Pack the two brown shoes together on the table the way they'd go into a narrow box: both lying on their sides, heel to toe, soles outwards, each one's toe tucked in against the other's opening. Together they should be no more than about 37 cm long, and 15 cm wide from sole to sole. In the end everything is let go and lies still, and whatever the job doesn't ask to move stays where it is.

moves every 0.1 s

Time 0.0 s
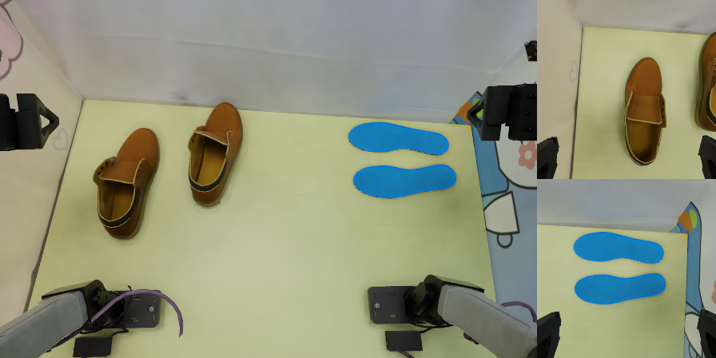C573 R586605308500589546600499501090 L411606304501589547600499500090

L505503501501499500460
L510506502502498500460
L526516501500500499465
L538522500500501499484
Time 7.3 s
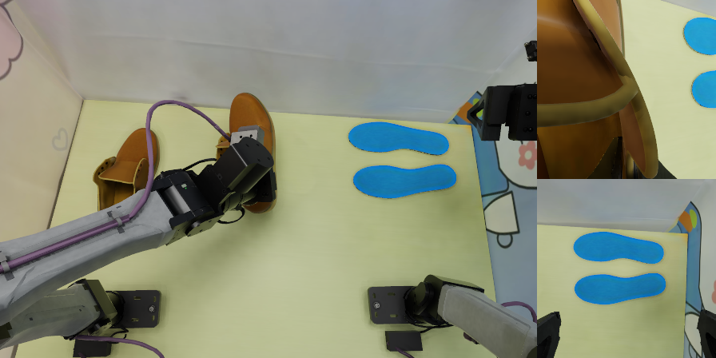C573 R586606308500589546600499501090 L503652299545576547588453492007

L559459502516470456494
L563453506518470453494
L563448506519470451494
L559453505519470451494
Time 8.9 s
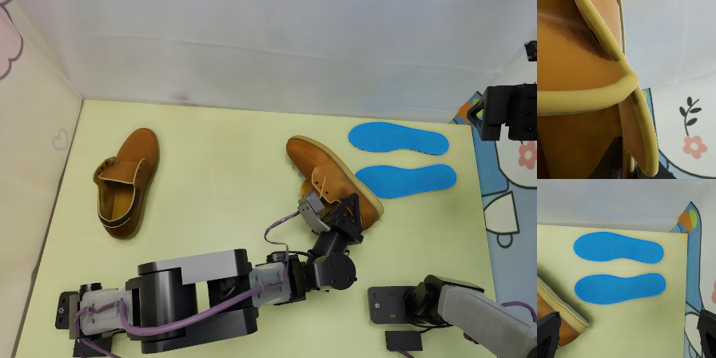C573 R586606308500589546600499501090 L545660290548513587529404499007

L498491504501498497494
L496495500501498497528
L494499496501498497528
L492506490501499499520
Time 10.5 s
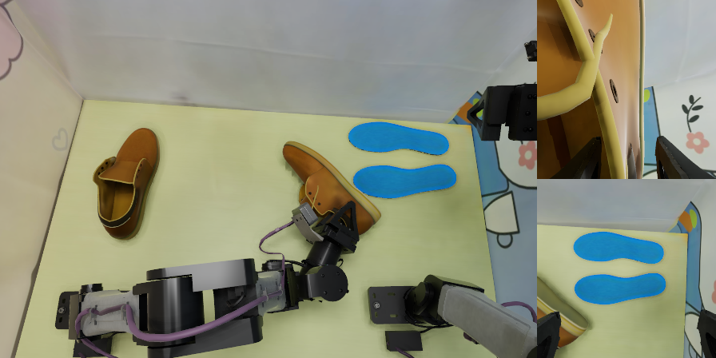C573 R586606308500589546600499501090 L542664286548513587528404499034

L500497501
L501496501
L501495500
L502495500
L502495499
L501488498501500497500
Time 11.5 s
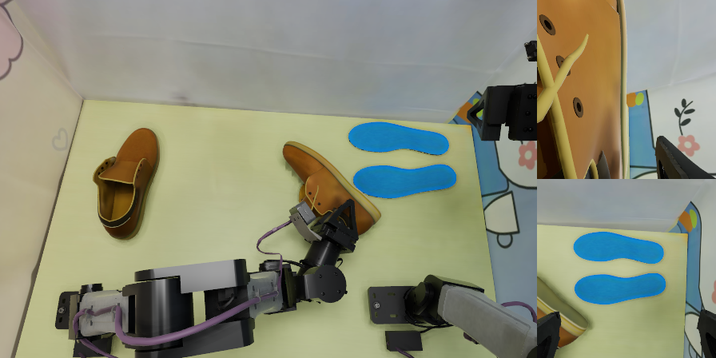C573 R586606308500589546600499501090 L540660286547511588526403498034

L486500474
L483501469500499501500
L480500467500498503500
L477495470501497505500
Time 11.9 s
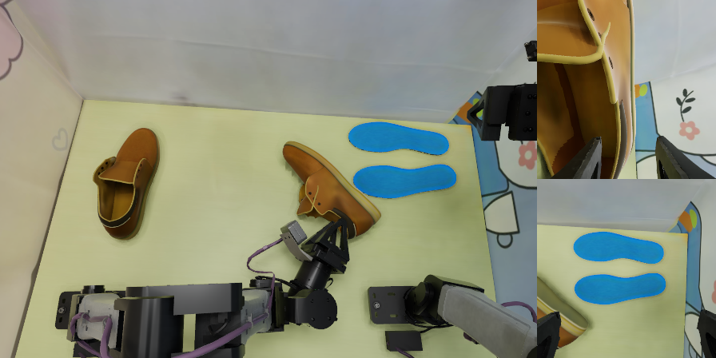C573 R586606308500589546600499501090 L535661276548513587529404498034

L474495474502497508500
L467491486502495514500
L461488495503494519500
L452491503503493526500
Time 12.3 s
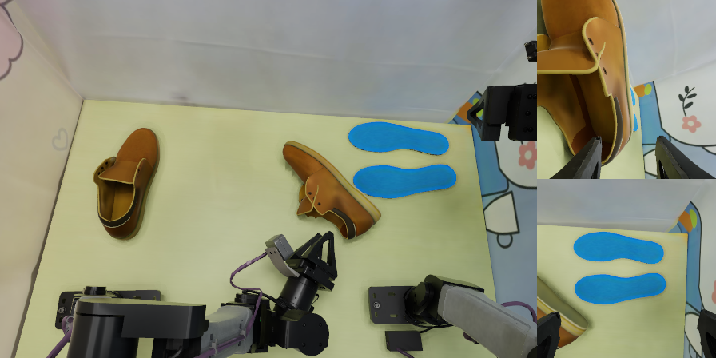C573 R586606308500589546600499501090 L526655270545517588539408498034

L445498505503493532500
L440509505502494537500
L437515506501495540500
L435516507499496542500
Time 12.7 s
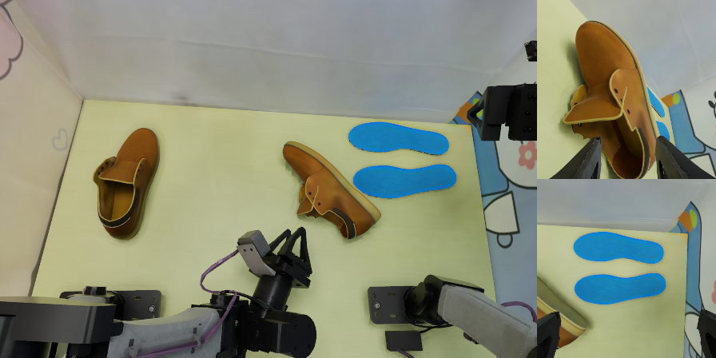C573 R586606308500589546600499501090 L511652272535528589562422500034

L432515507497496543500
L428514508493498545500
L423515506489499547500
L416514506485501548500
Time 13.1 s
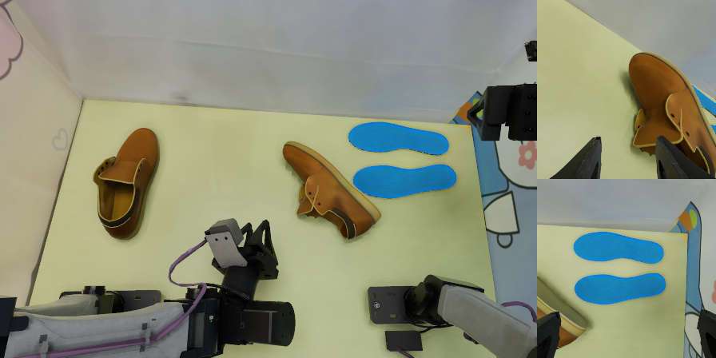C573 R586606308500589546600499501090 L492651275521544588585447506034

L411514504482502549500
L408511503478503546500
L409509501475505544500
L413507500473507538500
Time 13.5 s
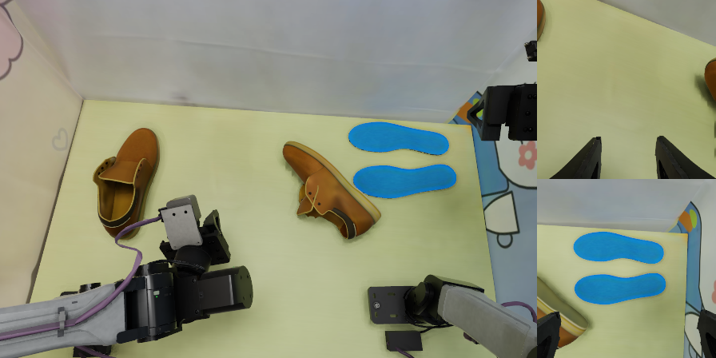C573 R586606308500589546600499501090 L467649279502564577596478516034

L419506498472509533500
L429507496472511528500
L439507495473513523500
L449508494474515519500
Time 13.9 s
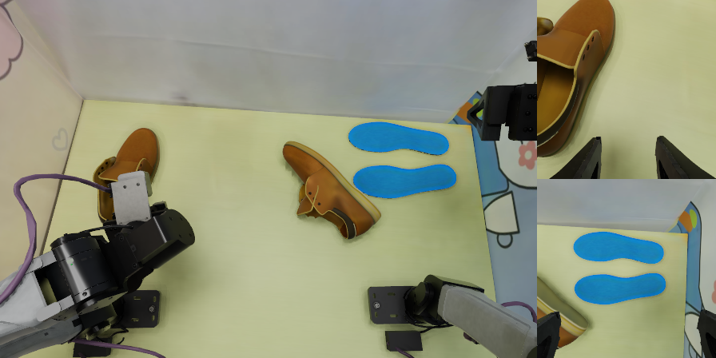C573 R586606308500589546600499501090 L444648282489579561598499519034

L457505494476516514500
L465502495478516510500
L471499498480516506500
L475496501483516503500
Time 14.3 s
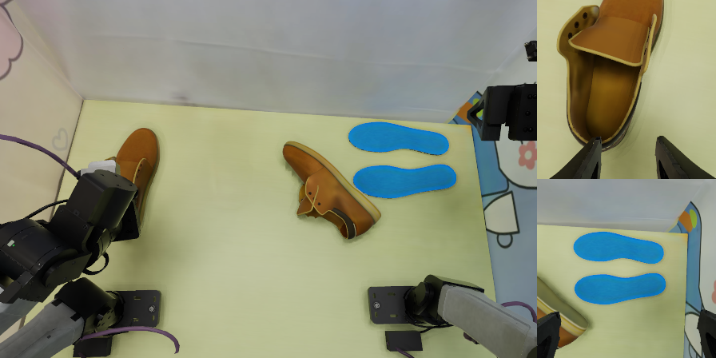C573 R586606308500589546600499501090 L429649281484588544598510516034

L476494503485515500500
L476495505487514499500
L476496507488513499500
L480500508490512498500
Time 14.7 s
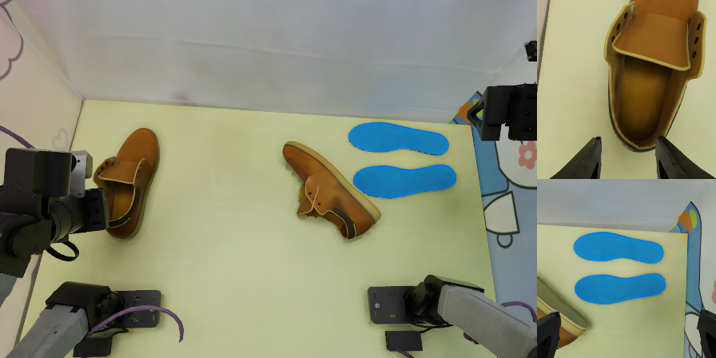C573 R586606308500589546600499501090 L417647283486593534599510513034

L484503508491510498500
L493505507494509498500
L498503508497508498500
L502500508500507499500
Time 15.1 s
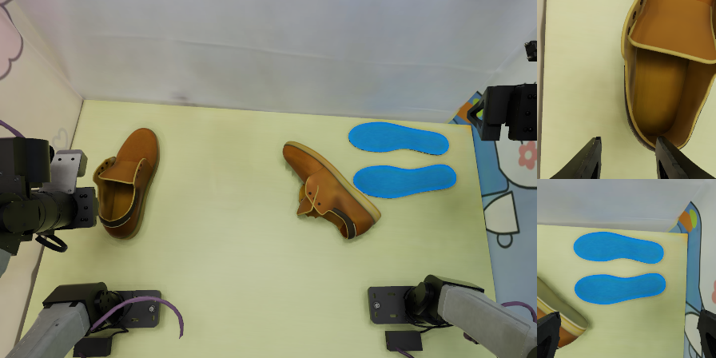C573 R586606308500589546600499501090 L413650282489596527599510507034

L502499508500505499500
L502499507500504499500
L502499506
L501499506
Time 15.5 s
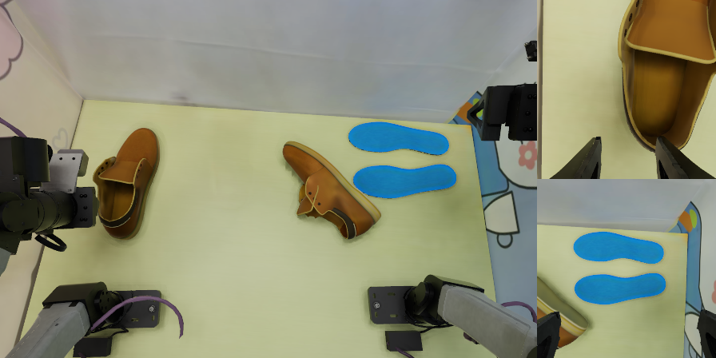C573 R586606308500589546600499501090 L413650283490596527599509505034

L501499506
L501498506
L500497505
L500497504
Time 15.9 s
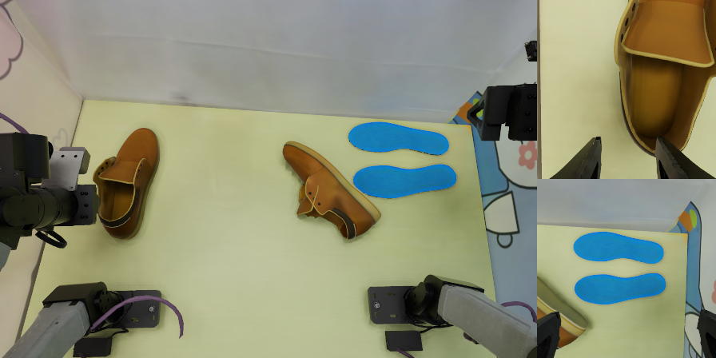C573 R586606308500589546600499501090 L414650284491596527600509503034

L500498502
hold
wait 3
L500503504501500500500
L499506508503500500500
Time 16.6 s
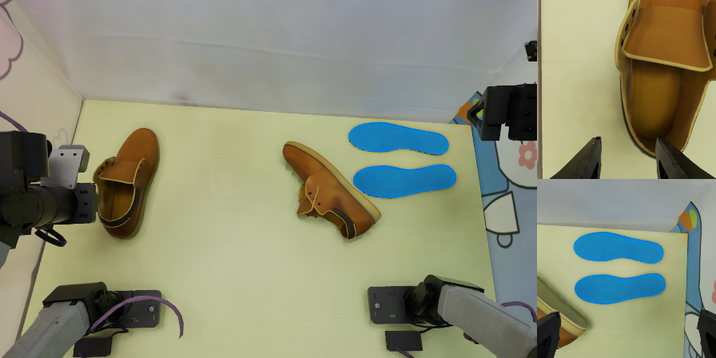C573 R586606308500589546600499501090 L413650285491595528600509503034

L497514511
L495523511
L495533508499499499500
L496536507
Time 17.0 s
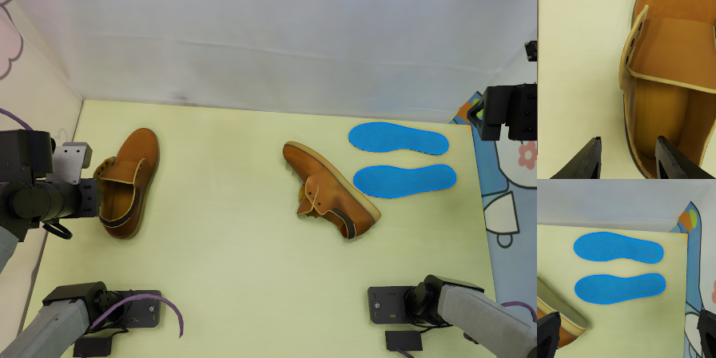C573 R586606308500589546600499501090 L412655288491595529600508505034

L497534508
L498531508
L498528507
L498527506501501500500
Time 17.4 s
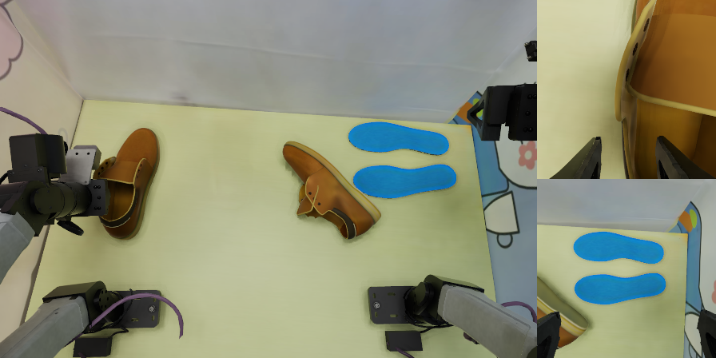C573 R586606308500589546600499501090 L411664291491595529600508505034

L498525503500500500500
L499523501499500500500
L500519498
L500516497498500500500
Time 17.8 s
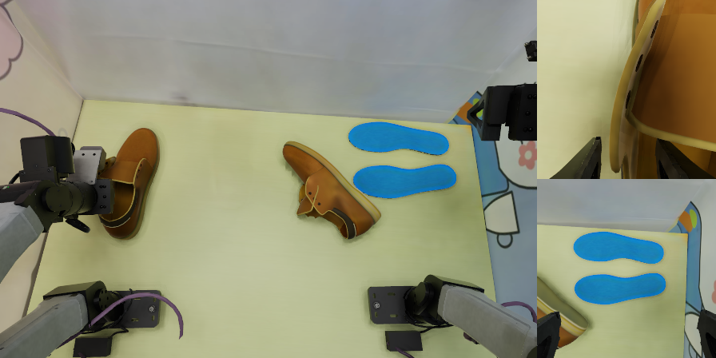C573 R586606308500589546600499501090 L411669292491595528600508504034

L500512495
L500510494
L501508493498500500466
L501507493498500500466
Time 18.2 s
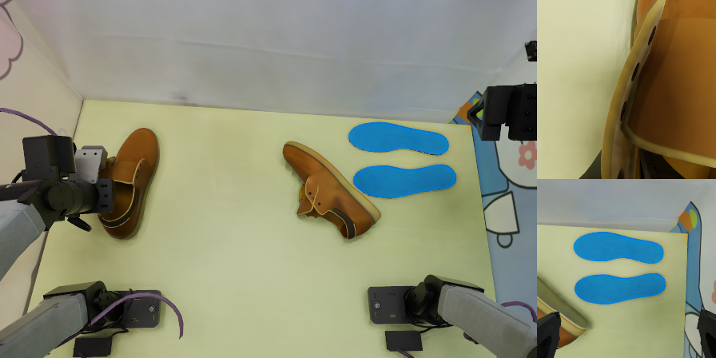C573 R586606308500589546600499501090 L411670293492595529600507504009

L500508492498500500488
L498508492
L498508492
L498507492
L498507492
L498507492
L498507492
L498507492
L498507492
L498507492
L498507492
L498507492
L498507492
L498507492
L498507492
L498507492
L498507492
R496500497501495497500 L500499490497499500496
R492500494502490494500 L501490487496500499496
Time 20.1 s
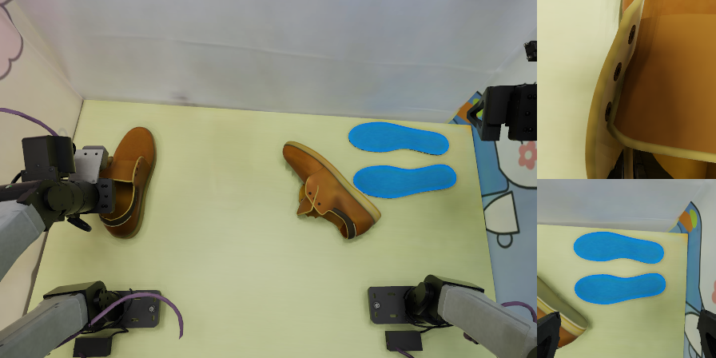C573 R586606308500589546600499502090 L411670293493596529600506503005

R481501488502483491500 L511479486496503496496
R472500484504477489500 L520469487496506493496
R463501477503471487500 L536458491497512487496
R460503472502467486500 L549451497499516481496
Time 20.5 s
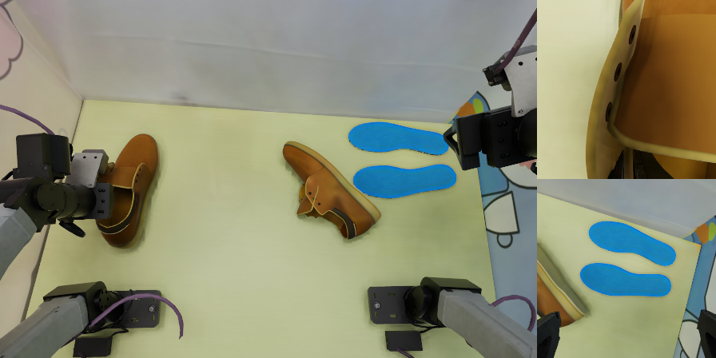C573 R575606301496588548596490528090 L416663288499597522600501498005

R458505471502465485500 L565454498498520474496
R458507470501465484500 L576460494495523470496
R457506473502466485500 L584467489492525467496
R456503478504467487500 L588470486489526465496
